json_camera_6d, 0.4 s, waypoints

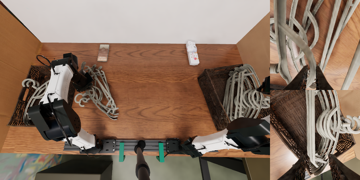R 576 3 531, 25 16 96, 93 25 -28, 31. L -261 -14 717, 20 34 92, 77 -63 6, 14. Camera 791, -1 -36 -93
{"right": {"position": [0.576, 0.003, 0.531], "rotation": [0.281, -0.955, 0.091, 0.928, 0.246, -0.281], "gripper": 0.031}, "left": {"position": [-0.261, -0.014, 0.717], "rotation": [-0.602, -0.699, 0.386, 0.773, -0.631, 0.064], "gripper": 0.014}}

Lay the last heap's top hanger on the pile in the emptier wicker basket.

{"right": {"position": [0.576, 0.003, 0.531], "rotation": [0.281, -0.955, 0.091, 0.927, 0.246, -0.281], "gripper": 0.032}, "left": {"position": [-0.264, -0.030, 0.699], "rotation": [-0.604, -0.723, 0.335, 0.776, -0.630, 0.039], "gripper": 0.000}}
